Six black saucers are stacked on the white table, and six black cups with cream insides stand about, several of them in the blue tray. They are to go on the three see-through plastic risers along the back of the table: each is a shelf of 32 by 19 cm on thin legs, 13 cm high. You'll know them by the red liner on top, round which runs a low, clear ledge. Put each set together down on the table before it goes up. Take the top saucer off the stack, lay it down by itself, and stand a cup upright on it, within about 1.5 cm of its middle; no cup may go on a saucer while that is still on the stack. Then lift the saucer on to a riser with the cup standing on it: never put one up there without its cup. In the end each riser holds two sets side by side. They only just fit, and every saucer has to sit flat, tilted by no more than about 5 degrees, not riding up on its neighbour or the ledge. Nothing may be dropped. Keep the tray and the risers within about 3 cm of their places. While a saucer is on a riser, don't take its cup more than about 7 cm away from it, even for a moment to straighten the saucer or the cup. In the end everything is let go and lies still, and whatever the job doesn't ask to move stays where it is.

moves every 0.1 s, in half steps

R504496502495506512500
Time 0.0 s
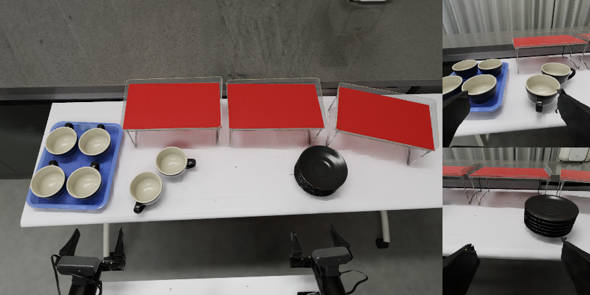C561 R567703300487527595599498514100 L428693295501518598600507498100

R506492504489510521500 L500502500
R510488508484516533500
R511478511484520537500
R513464517488522539500 L504500510492502496500
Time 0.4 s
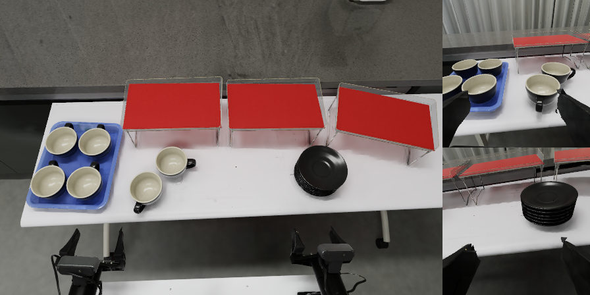C561 R568704300490534593599515505100 L428693295501519598600507498100

R513462519488522539500 L507498518482502491500
R513464521488524539500 L511494527479502487500
R515462523490524540500 L512476533481502485500
R515464525490524538500 L512470539483500483500
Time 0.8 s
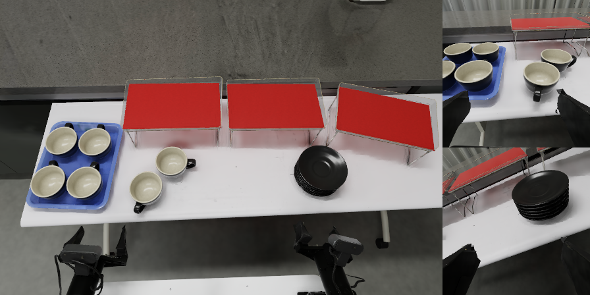C561 R569702302494541591593536490100 L429697298502535594600503497100

R515466527490526538500 L514470543483500483500
R515468529490526538500 L514474545481498483500
R515470531490526538500 L516478545481498483500
R514472533490528538500 L518482545481498483500
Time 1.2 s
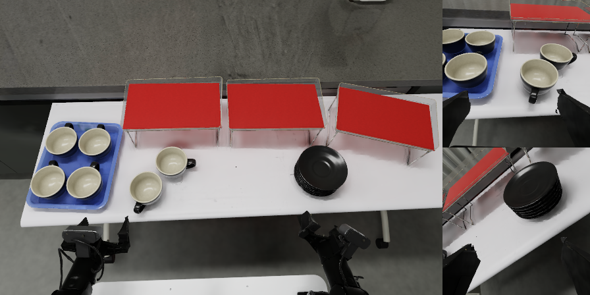C561 R571700305497547588580553474100 L430696304504547588600495498100

R514474533490528538500 L518486543479498483500
R516474535492530536500 L518490541477498485500
R518476537492530532500 L518492541475498485500
R518476539493530530500 L518494539475496487500
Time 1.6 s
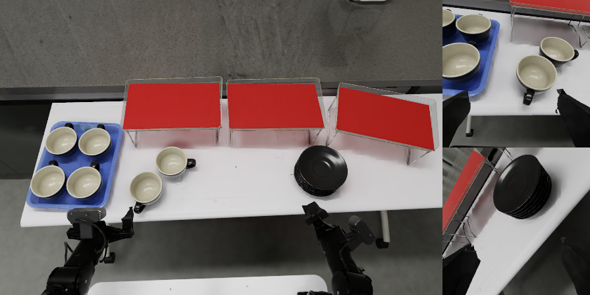C561 R572700309500554584563565458100 L432697309505559581599489501100

R518474541495530530500 L516496537475496489500
R520476543497530528500 L514498537476492491500
R520478543497530528500 L512500537474492493500
R522480543497530528500 L510500539476490493500
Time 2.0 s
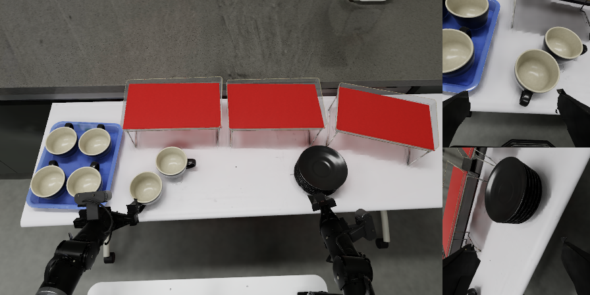C561 R575700314505561579538572442100 L433701316505573568599485508100

R524480545497530528500 L508502536474490495500
R526484545497530526500 L508504536474488497500
R524486545499532528500 L506506534474488499500
R526488545499534528500 L506506532476488501476
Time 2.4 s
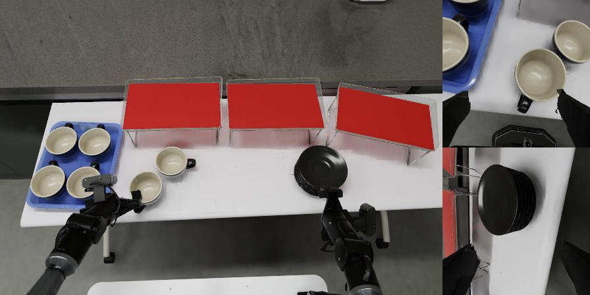C561 R577702319508568573513572432100 L434705322502583556597486517094

R528490545499534528500 L507506530476488501476
R526498545497526518460 L507504524478488501464
R522502543495518512460 L505500518482490501474
R518502539496512508471 L503494512486492503487
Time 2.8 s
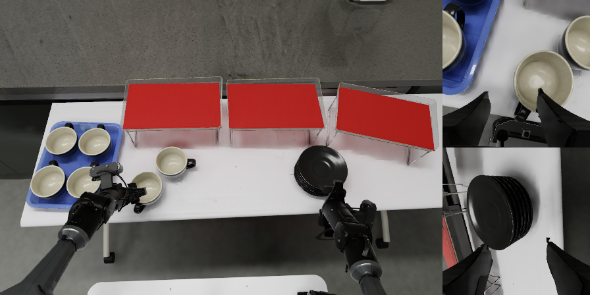C561 R580705324510573568494569428065 L435708327499589546596488524053

R518498535498508504490 L504490508488494503500
R513490527502506502500 L502486502492496502500
R511488523502504500461 L502486500492496502479
R509488522502502498462 L502486500492496502479
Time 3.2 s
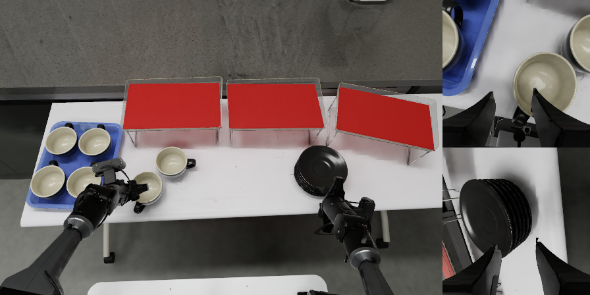C561 R581709327510576564487565425031 L435710329497591541596491527036

R509490522502500496477 L504486500492496502490
R509490520502498494495 L504486500492496502500
R507488520502496494500 L504486498492496502500
R507486520502496494500 L502484498494496502500
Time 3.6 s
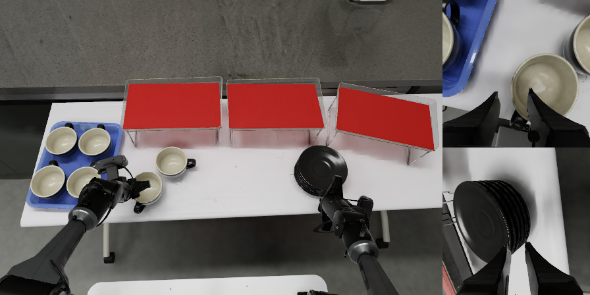C561 R581711329510578562486563424017 L436712330497593536595492529031

R507480518504496494500 L500480494496496502500
R505476514506496494500 L500476492
R505474512506496494500 L500476492
R505476512506496494500 L500476492
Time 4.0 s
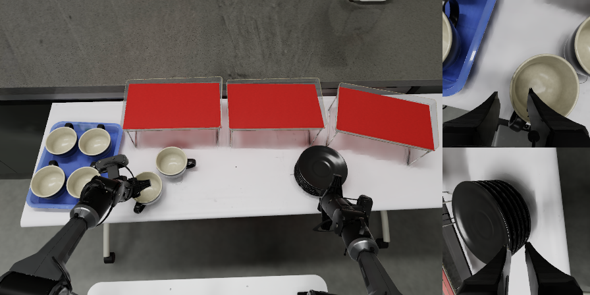C561 R581712330510578562486563423017 L436712330496594535595493530031

R505476512506496494500 L498476492
R506480508504496494500 L498478492
R504484504 L498482494
R504490500 L500490498
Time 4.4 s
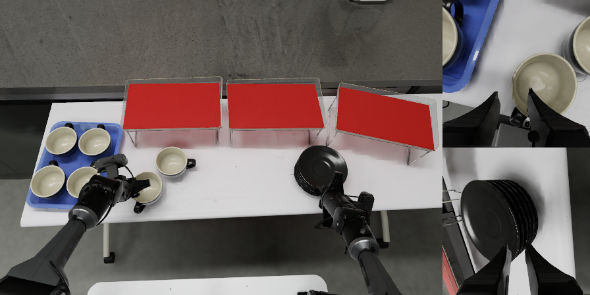C561 R582709331510576564489565425017 L436710329495594535595493531031

R502496498 L500494500
hold
hold
hold
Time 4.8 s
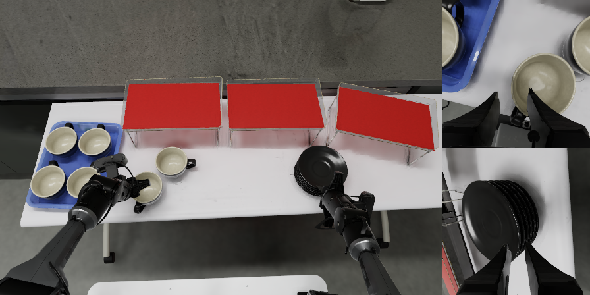C561 R582709331511576564490565425017 L436709329495594535595493531031

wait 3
R500510504496500502500
R502520508492500504500
R501528512490500504500
R501532514488502503500
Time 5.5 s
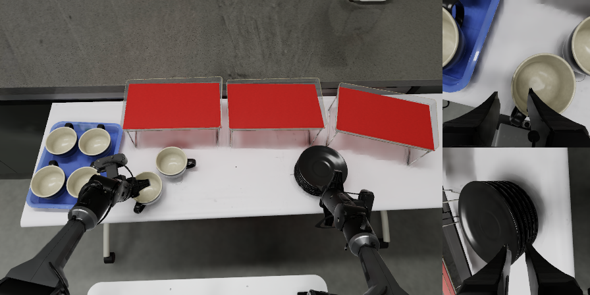C561 R582711332510578562490563423017 L436709329495594535595493531031

R501528514490502504500
R499524514492502504500
R500524510492500502500
R500522510492500502500
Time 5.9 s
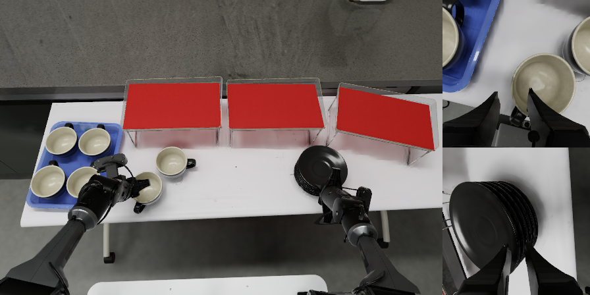C561 R583714334510581558489559420017 L436709330495594535595493531031

R498516506
R498510504
R496508500 L498516506
R496508498 L495532512
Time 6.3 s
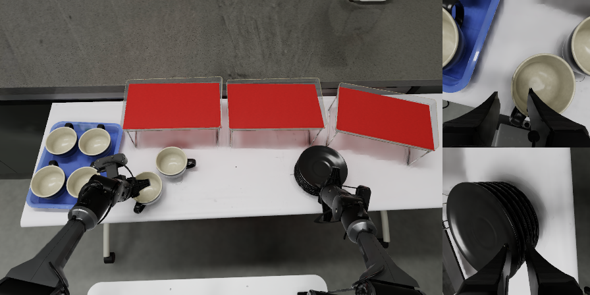C561 R583715335510581557489558419017 L436710330495593535595493530031

R496508498498500502483 L495544516
R496506498498500502483 L493552514
R496506498498500502493 L493552512
R498508496498500502493 L494548510
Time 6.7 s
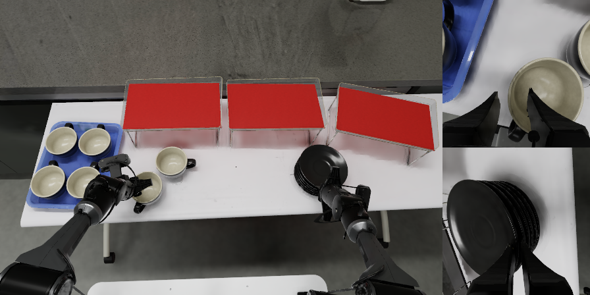C561 R583715336510581558489558420007 L436715332496593536595493529031

R498492498506502500493 L494544508498498500495
R498476498516502499493 L494542508498498500495
R498464498522502499493 L494530504
R500458498524500497494 L496520498
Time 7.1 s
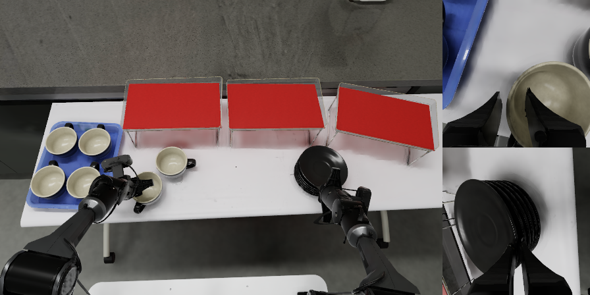C561 R583713335510579561489562422006 L436720335495593536596494529026

R500460502522500497494 L496512496
R502458506522500497495 L496512494
R504462510520500497495 L496512494
R503460512520500497495 L496512494498496500474
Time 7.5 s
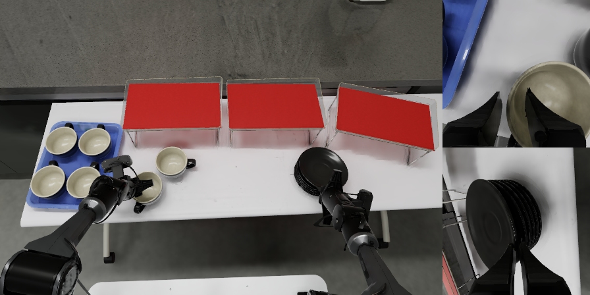C561 R582711333510576565489566425005 L436721334495593535595494529019

R503460512522500495495 L496508496498498500474
R505456512522500495495 L498504498500498500489
R505458512522500495496 L500502498500500500494
R503462514520500495496 L500502498500500500494
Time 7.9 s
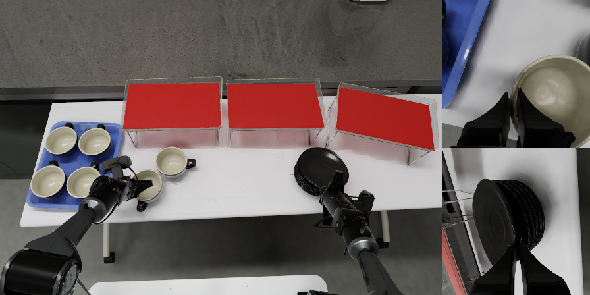C561 R582709333511573568489569428005 L435721334495593535595494530007

R503466514518500495496 L500502498500500500494
R503470516516500497496
R503470516514498497496
R501470516514498497496
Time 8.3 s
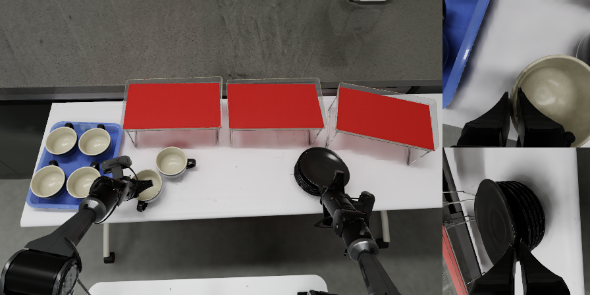C561 R582709333512572568489569429004 L435721334495593536595494530007

R501470516514498497496
R503472516514498497496
R503478514512498497496
R502486508506500498496
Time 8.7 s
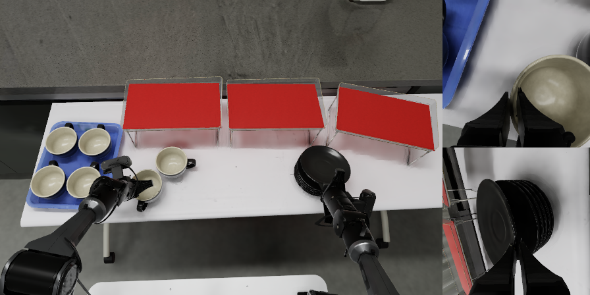C561 R582706335512568572491573432004 L435721334495593536595494530007

R502492504
R502496502
R502496502
hold
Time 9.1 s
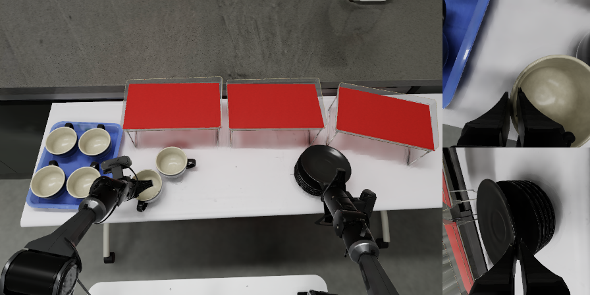C561 R583705335512568572490573433004 L435721334495593536595493530007

hold
hold
hold
hold
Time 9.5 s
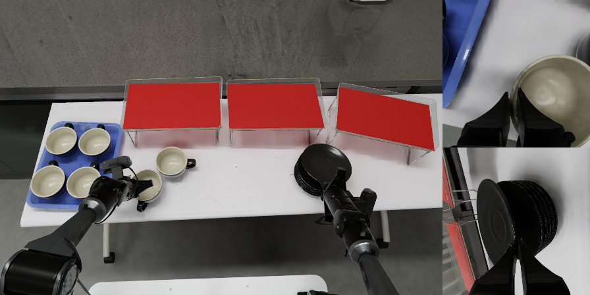C561 R583705335512567573490574433004 L435721334495593536595493530007

hold
hold
hold
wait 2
R479498487508492498496
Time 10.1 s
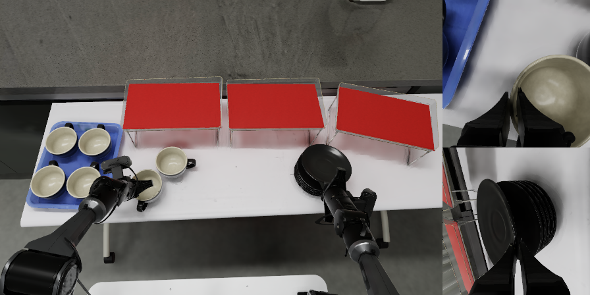C561 R583705335512568573490574433004 L435721334495593536595493530007

R459494474514486499496
R438496463520478497496
R424498460522472499496
R430500465520474499496
